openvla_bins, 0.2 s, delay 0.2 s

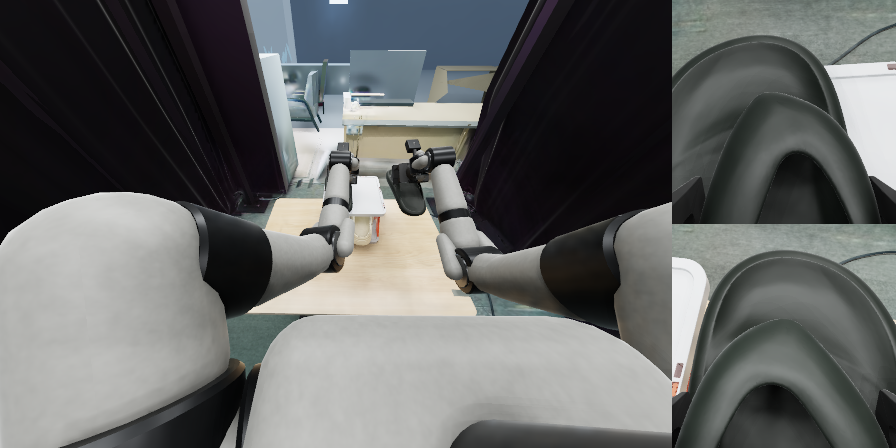R 261 -184 734, -7 -7 100, 99 -8 6, 81. L 28 -191 772, 8 -7 99, 100 6 -7, 69. Base. Camera 640, 0 -70 -72

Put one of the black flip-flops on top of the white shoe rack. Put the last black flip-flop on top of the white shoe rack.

128 128 128 128 128 128 117 128 128 128 127 128 127 238 128 128 128
